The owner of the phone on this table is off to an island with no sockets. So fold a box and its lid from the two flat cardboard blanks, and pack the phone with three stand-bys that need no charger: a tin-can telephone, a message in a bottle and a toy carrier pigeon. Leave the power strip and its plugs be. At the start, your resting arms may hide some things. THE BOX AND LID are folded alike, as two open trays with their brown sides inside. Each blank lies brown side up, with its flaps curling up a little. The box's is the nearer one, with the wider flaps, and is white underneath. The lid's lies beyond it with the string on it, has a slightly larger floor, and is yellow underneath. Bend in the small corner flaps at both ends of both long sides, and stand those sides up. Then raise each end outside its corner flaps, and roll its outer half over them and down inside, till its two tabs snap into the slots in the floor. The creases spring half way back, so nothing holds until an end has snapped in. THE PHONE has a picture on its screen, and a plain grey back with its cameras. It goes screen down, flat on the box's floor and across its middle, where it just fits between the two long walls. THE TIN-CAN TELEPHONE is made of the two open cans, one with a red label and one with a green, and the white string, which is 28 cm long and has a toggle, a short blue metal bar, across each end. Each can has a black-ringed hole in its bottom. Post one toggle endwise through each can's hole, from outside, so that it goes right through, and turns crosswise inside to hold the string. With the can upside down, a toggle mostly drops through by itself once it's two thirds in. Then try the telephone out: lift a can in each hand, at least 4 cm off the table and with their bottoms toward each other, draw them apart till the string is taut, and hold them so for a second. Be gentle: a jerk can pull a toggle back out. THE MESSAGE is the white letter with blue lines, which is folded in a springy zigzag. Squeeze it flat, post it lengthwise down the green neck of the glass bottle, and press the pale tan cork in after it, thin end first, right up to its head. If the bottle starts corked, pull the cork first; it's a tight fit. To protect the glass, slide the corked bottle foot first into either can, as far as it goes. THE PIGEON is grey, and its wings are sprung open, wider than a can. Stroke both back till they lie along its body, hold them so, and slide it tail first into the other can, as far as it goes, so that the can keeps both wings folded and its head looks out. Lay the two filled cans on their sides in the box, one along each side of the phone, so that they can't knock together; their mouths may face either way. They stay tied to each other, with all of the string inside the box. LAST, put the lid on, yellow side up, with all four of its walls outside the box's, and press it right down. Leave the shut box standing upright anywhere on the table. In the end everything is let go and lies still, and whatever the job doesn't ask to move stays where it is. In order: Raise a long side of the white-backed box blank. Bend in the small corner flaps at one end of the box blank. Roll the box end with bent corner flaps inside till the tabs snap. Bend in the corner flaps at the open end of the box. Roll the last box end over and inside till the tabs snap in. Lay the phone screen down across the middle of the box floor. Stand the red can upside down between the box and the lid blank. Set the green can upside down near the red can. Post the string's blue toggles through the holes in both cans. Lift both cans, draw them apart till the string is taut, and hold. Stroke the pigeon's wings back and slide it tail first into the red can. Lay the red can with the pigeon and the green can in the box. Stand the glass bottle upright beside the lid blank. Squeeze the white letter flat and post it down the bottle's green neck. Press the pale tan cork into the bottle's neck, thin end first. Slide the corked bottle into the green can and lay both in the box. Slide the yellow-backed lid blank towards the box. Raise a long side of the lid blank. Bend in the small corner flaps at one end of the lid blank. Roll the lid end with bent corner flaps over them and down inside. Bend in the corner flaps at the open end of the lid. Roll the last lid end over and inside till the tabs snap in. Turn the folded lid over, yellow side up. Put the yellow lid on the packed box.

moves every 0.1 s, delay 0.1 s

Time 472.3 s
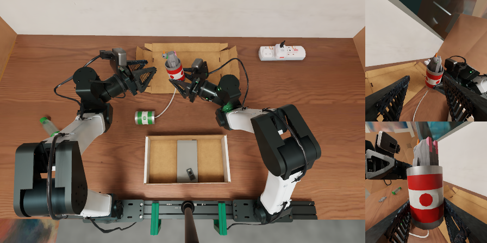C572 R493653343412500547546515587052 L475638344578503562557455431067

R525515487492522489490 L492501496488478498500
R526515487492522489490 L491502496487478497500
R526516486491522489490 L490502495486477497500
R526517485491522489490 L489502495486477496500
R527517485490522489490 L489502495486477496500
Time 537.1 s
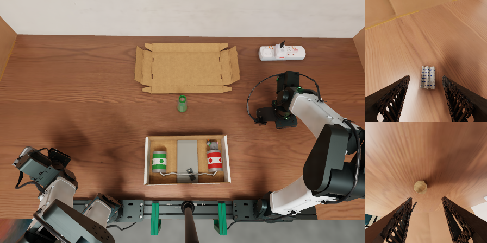C572 R600689318541591507493495600058 L380687275435568534546500589066

R499498503
R499498503
R499498503
R500501500500498500500 L502503502499501499500
R501503498500496500500 L504506503499502499500
R501504496499496500500 L504506504
R500506491497494500500 L505506505499503499500
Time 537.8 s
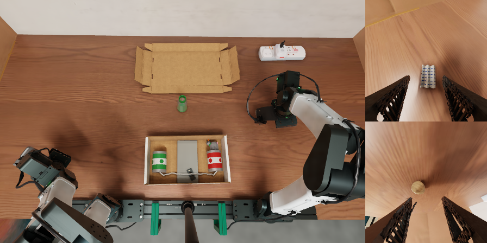C572 R600689319541591509490495599058 L380689274437570533546500589066

R501506491498493500500 L504506506500503499500
R501507490498493500500 L504507507499503499500
R502507490497494501500 L505509507499504499500
R502505493498495501500 L504509507499504499500
R502506495499497500500 L503509507499503499500
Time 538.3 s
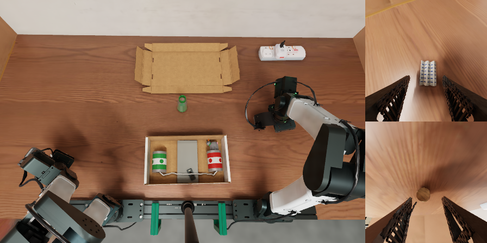C572 R599693317540591510481498598058 L381693274439573532547501588066

R502504495 L503505507
R503505494498500500500 L502505507
R503507495 L501504507500503500500
R502509495 L502506506
R502511494497501501500 L501505506
